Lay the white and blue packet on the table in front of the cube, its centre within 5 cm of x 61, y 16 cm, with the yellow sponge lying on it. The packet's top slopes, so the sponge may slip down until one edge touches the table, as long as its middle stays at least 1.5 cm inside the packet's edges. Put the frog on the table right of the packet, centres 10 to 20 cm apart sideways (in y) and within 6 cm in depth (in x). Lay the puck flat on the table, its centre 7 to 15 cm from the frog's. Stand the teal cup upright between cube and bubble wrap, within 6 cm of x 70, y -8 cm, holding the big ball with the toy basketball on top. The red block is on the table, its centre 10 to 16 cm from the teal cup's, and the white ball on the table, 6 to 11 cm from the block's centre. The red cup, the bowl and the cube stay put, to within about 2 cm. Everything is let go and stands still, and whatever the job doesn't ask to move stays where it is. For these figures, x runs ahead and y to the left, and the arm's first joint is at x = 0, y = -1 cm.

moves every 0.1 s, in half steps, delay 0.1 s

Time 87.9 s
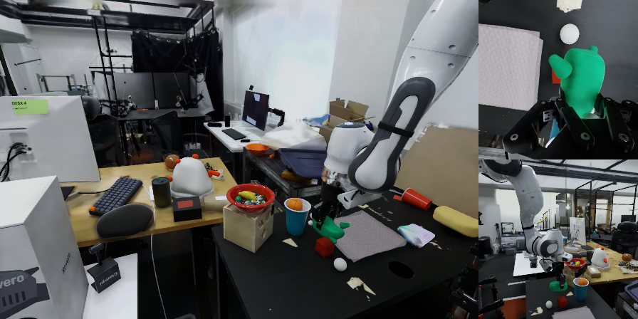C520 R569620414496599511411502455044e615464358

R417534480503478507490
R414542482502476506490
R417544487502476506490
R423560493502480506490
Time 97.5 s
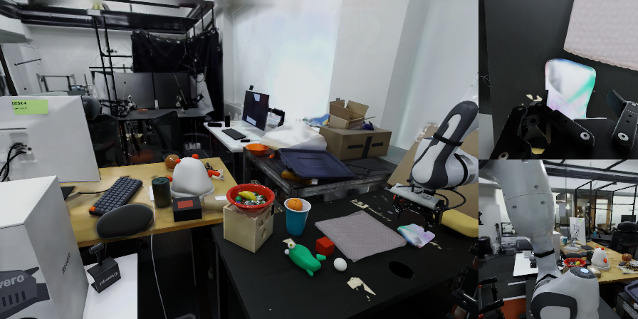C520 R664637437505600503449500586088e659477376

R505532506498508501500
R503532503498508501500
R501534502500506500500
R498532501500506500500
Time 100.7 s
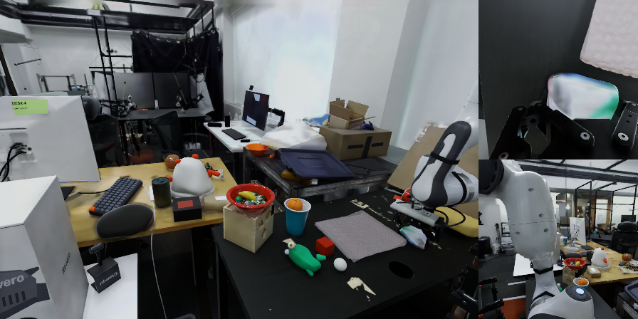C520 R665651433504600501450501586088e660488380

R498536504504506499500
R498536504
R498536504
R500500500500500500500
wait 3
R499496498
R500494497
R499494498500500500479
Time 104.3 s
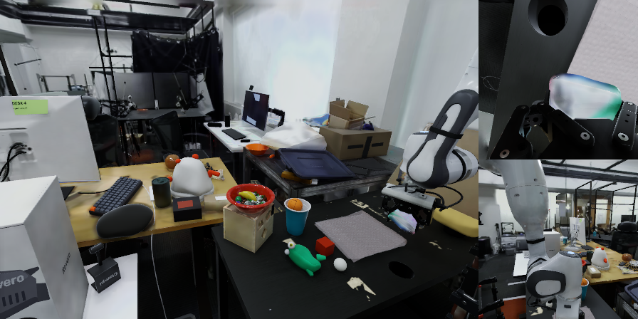C520 R644630426503600501433502575083e650467371

R437472473503472500490
R436472475503472500490
R432474476503468500490
R421472472503464500490
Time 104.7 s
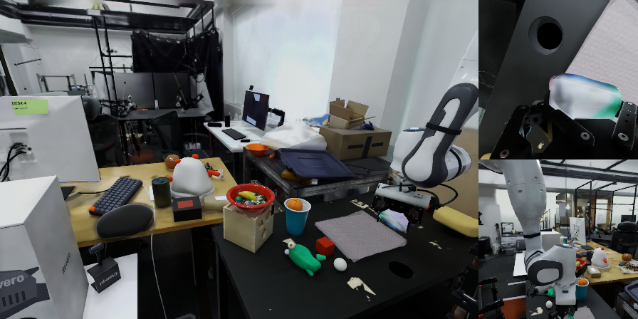C520 R633627422503600501423502564083e645464369

R438478478503474500490
R436478477503472500490
R432478476503468500490
R425478473503464500490
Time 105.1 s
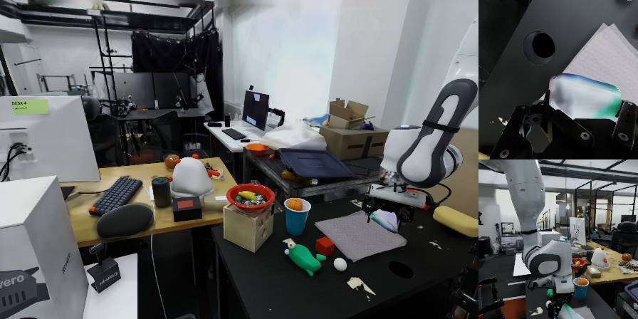C520 R622624419503600502414501552083e640462367

R416478470503462500490
R412478468503460500490
R419478470502462499490
R419480470502464499490
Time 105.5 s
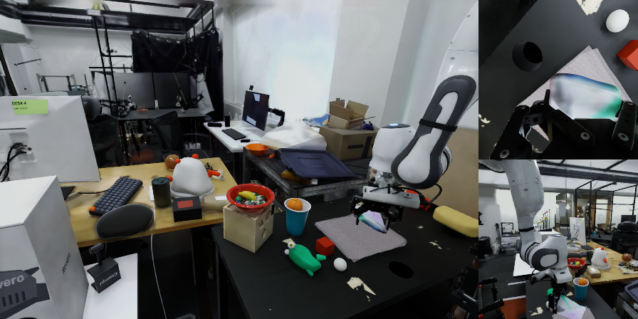C520 R609622415501600503406500535083e635460364

R418482468502464499490
R422484468500464497490
R420486467500466497490
R420488467499468496490
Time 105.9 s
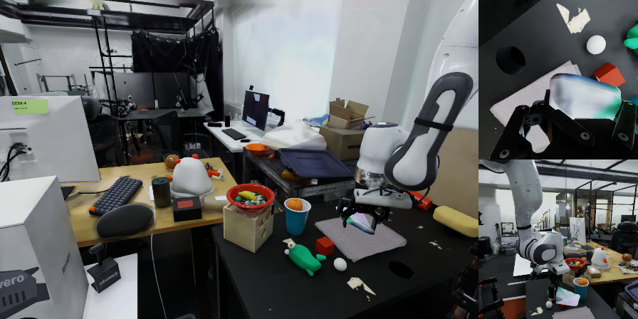C520 R596620410500600504402499518083e630459362

R416488470499468496490
R437490482502476496490
R433494484502476496490
R431498481502474496490
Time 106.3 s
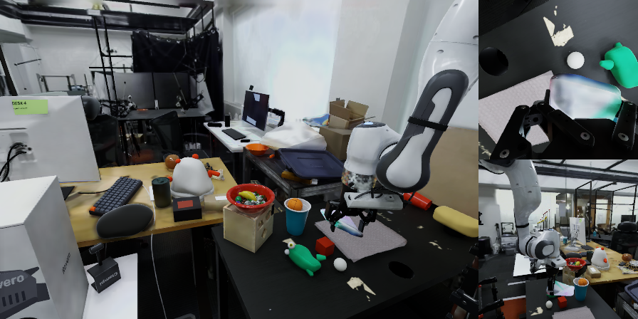C520 R584619405499600504400499504083e625459360

R420500477500470497490
R432504483500474497490
R429510482499474496490
R425518481499472496490
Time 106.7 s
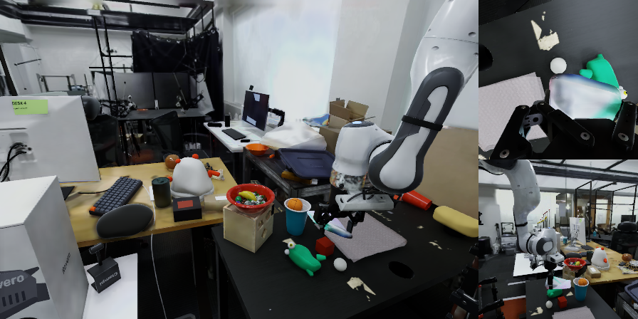C520 R572618400499600504400499490083e621459358

R414522477500468497490
R428524481500474497490
R427526479500472497490
R424528479500470497490
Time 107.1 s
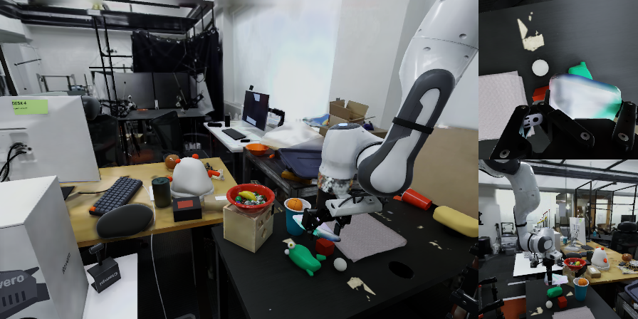C520 R561619396498600504403499477083e617462357

R414530477500466497490
R428528481500472497490
R424530479500472497490
R421530479502470496490
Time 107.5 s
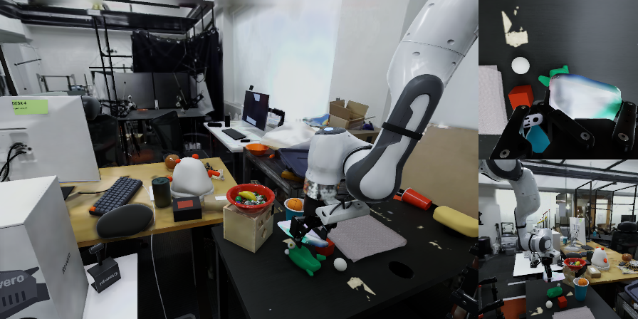C520 R551621391498600503407499463083e612465357

R412532476502466496490
R427530482500472497490
R425538481500470497490
R424546482502466499490
